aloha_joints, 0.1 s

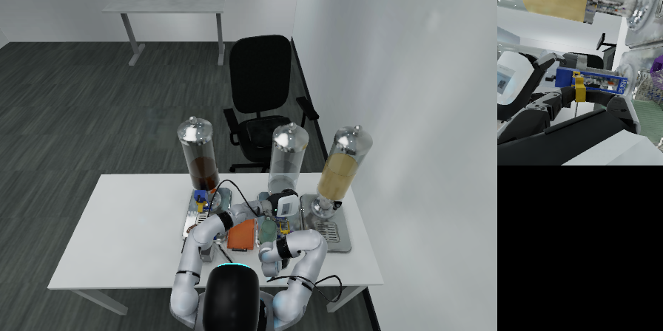R joints -95 -47 101 -40 -55 -78 66, 296 -170 187, 98 -22 1, -3 -16 -99, 11, tips 11 119 166, 7 150 173, -1 112 104, -22 117 102, -41 127 102. L joints -94 13 -85 41 63 -13 9, 437 -160 232, 66 1 -75, 0 -100 -2, 65, tips 13 96 167, 19 181 178, 17 112 102, 38 117 97, 57 126 94. Camera -128 -36 1108, 65 2 -76, 4 -100 0
[-1.635, 0.234, -1.491, 0.720, 1.105, -0.233, 0.158, 0.68, 0.013, 0.096, 0.167, 0.019, 0.181, 0.178, 0.017, 0.112, 0.102, 0.038, 0.117, 0.097, 0.057, 0.126, 0.094, -1.659, -0.814, 1.755, -0.693, -0.956, -1.359, 1.149, 0.11, 0.011, 0.119, 0.166, 0.007, 0.150, 0.173, -0.001, 0.112, 0.104, -0.022, 0.117, 0.102, -0.041, 0.127, 0.102]

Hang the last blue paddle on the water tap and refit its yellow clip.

[-1.649, 0.273, -1.473, 0.640, 1.087, -0.237, 0.107, 0.75, 0.013, 0.096, 0.167, 0.019, 0.181, 0.178, 0.017, 0.112, 0.102, 0.038, 0.117, 0.097, 0.057, 0.126, 0.093, -1.688, -0.811, 1.772, -0.683, -1.040, -1.325, 1.063, 0.00, 0.011, 0.118, 0.166, 0.007, 0.150, 0.173, -0.001, 0.112, 0.104, -0.022, 0.117, 0.102, -0.041, 0.127, 0.102]
